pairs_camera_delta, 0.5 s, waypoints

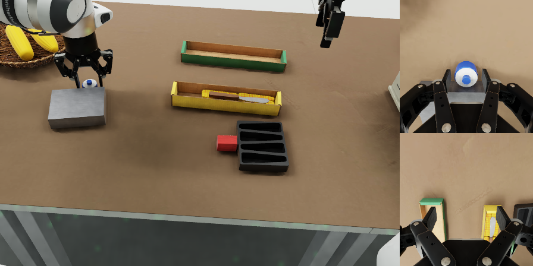R 295 -233 954, -4 67 74, -9 74 -67, 87. L -287 -130 1029, -4 67 74, 99 -9 13, 55. Camera 721, 4 -66 -75

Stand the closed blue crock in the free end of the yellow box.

R: position x=+0 y=+0 z=+0 grip=+1 | L: position x=+0 y=-3 z=-2 grip=-55
